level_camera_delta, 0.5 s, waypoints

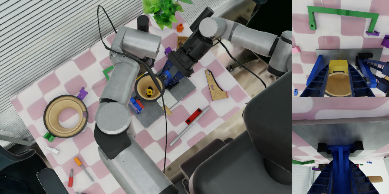R 79 1072 347, -54 71 -45, 63 -1 -78, 32. L -25 990 342, 0 100 0, 77 0 63, 38. Camera 1120, 0 97 25, 100 0 0

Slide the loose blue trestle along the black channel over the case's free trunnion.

R493499493500499501468 L500500500500500500462
